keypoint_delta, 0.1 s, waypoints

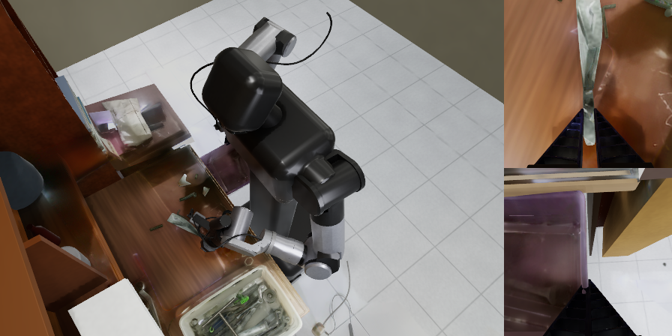R -118 1263 857, -50 80 -32, -55 -1 84, 2. L -165 1218 411, -46 86 23, 50 5 86, 16. Camera 1239, 0 86 50, 100 0 0

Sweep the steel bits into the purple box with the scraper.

R497499500498499499502499491 L519499535498501491511502519
